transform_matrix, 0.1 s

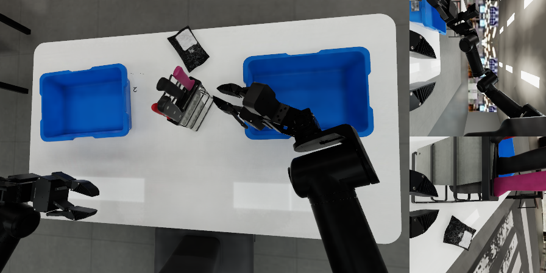R 582 -137 125, 40 78 -48, 89 -45 0, 19. L 317 143 240, -12 -99 10, -99 12 -1, 35. Camera 450 -200 702, 4 18 -98, 1 -98 -18
right matrix: 0.220 0.892 0.395 0.582 0.425 -0.453 0.784 -0.137 0.878 -0.005 -0.479 0.125; gripper: 0.019
left matrix: -0.001 -0.993 -0.117 0.317 0.104 0.116 -0.988 0.143 0.995 -0.013 0.103 0.240; gripper: 0.035

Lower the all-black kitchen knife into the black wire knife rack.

right matrix: 0.219 0.893 0.394 0.566 0.424 -0.451 0.786 -0.165 0.879 -0.005 -0.477 0.152
left gripper: 0.036
